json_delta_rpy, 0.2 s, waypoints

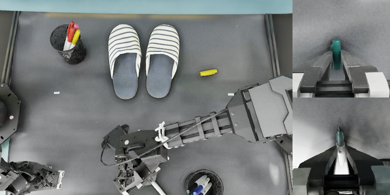R -174 -28 12, -32 -29 -90, 66 -75 0, 10. L -168 276 13, 0 -1 -100, 13 99 0, 11. Camera -159 -21 784, 28 1 -96, 2 -100 -1

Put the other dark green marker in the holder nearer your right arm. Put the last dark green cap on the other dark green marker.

{"right": {"position": {"x": -0.1, "y": -0.2, "z": 0.0}, "grip": 0.00}, "left": {"position": {"x": -0.2, "y": -0.2, "z": 0.3}, "grip": 0.00}}
